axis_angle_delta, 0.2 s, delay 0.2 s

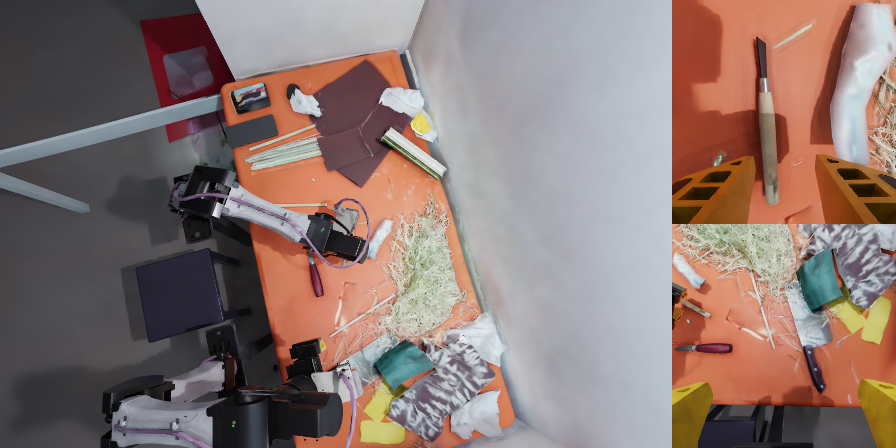R 280 -272 305, 46 1 -89, 1 -100 0, 94. L 411 -9 39, 37 -3 -93, 81 -48 34, 39. Camera 340 -128 1067, 5 18 -98, 96 -27 0

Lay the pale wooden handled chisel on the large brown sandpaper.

left position: 0.0 0.1 -0.2; rotation: 0.81 0.37 0.45 1.2; gripper: 3.8
